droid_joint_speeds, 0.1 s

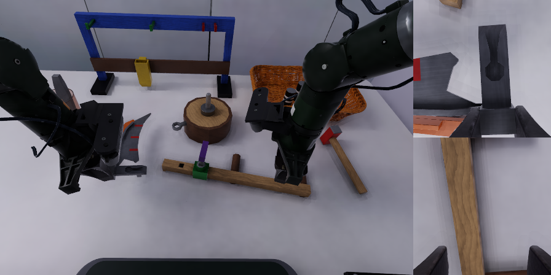R joints 26 99 -45 2 41 -49, 236 -183 64, -1 2 -100, 96 -27 -2, 55. L joints -20 91 -37 -24 35 79, 214 158 74, 1 -28 -96, -99 -15 4, 24. Camera -19 -18 439, 65 -3 -76, 0 -100 3

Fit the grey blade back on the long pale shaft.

[0.05, -0.01, 0.05, 0.04, 0.01, -0.14, 0.44, 0.00, 0.00, 0.00, 0.00, 0.00, 0.00, 1.00]
